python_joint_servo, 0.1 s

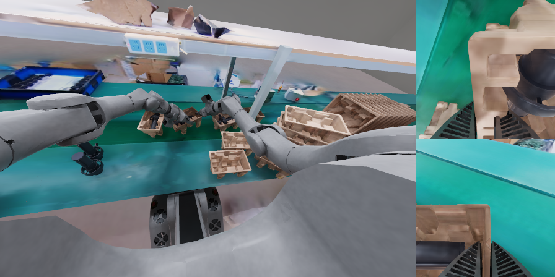R joints -34 -14 -20 -58 6 -40 25, 631 -139 105, 65 34 -68, 46 -89 -1, 12. L joints 8 15 84 -46 131 -21 29, 539 -81 103, 33 -61 -72, 88 47 0, 26. Base. Head -14 51. Camera -109 11 704, 61 -23 -76, -21 -97 12
right.servo_j([-0.597, -0.240, -0.343, -1.014, 0.109, -0.698, 0.432])
right.gripper.move(0.012)
left.servo_j([0.134, 0.265, 1.465, -0.806, 2.288, -0.375, 0.512])
left.gripper.move(0.026)
base.move(0.000, 0.000, 0.000)
head.move(-0.247, 0.886)

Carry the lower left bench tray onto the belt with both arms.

right.servo_j([-0.586, -0.228, -0.349, -0.942, 0.104, -0.641, 0.432])
right.gripper.move(0.000)
left.servo_j([0.150, 0.215, 1.471, -0.706, 2.302, -0.325, 0.538])
left.gripper.move(0.000)
head.move(-0.247, 0.884)
